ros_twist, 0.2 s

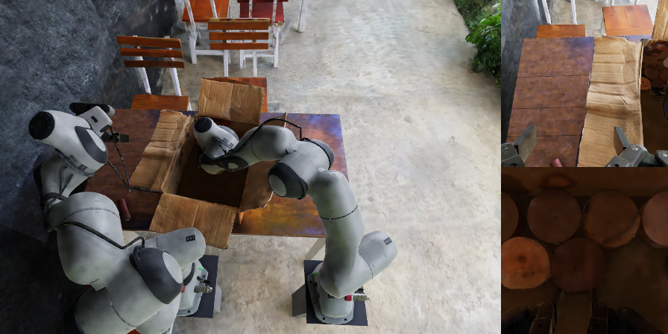R 528 223 24, 16 -2 -99, -15 -99 0, 33. L 379 526 389, 49 -1 -87, -2 -100 0, 87. Camera -188 20 1242, 49 2 -87, 5 -100 0

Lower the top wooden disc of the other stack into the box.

right_twist: {linear: {x: -0.050, y: -0.016, z: 0.134}, angular: {x: 0.00, y: 0.00, z: 0.00}}
right_gripper: {position: 0.068}
left_twist: {linear: {x: 0.000, y: 0.000, z: 0.000}, angular: {x: 0.00, y: 0.00, z: 0.00}}
left_gripper: {position: 0.087}
